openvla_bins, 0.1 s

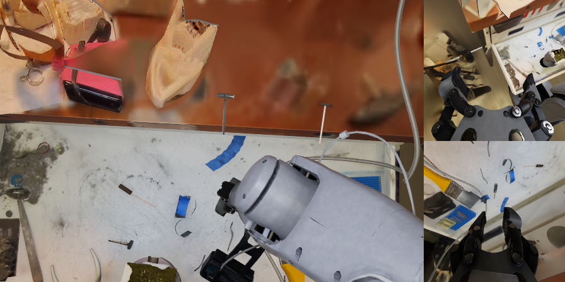R 45 102 839, -16 14 98, -85 -52 -6, 36. L -560 140 682, 43 -58 70, 88 44 -18, 121. Camera 998, -9 -21 -97

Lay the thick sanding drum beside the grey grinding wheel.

126 130 139 128 128 133 77 128 128 128 128 128 128 255
